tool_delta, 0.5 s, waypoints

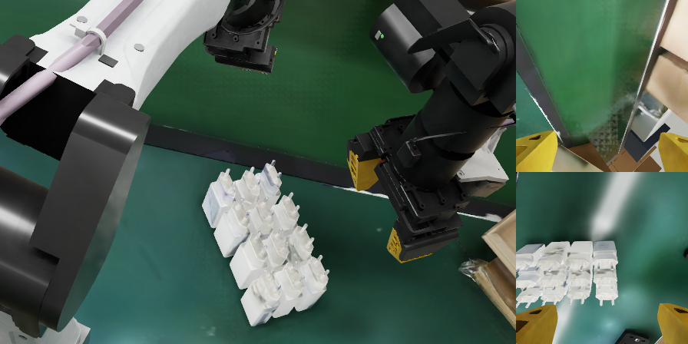R 271 507 342, 2 100 1, 37 0 -93, 65. L 142 471 540, 46 70 54, 4 -63 78, 65. Camera 704, 22 79 57, 96 -27 0

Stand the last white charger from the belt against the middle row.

R502498492501499498501 L500500500500500500501
